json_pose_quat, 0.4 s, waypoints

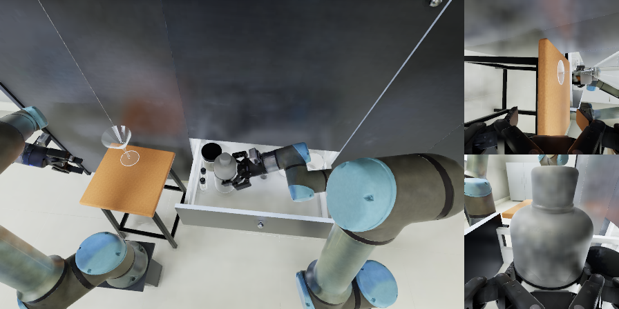R 332 75 342, -13 90 -42, 99 15 0, 86. L 293 601 361, 4 -91 -42, -3 -42 91, 88. Camera -104 19 1160, 54 3 -84, 10 -99 3
{"right": {"position": [0.332, 0.075, 0.342], "rotation": [0.407, -0.552, -0.638, -0.351], "gripper": 0.086}, "left": {"position": [0.293, 0.601, 0.361], "rotation": [0.537, 0.843, 0.000, 0.026], "gripper": 0.088}}

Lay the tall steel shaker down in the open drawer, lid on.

{"right": {"position": [0.333, 0.075, 0.343], "rotation": [0.406, -0.551, -0.638, -0.353], "gripper": 0.045}, "left": {"position": [0.293, 0.600, 0.361]}}
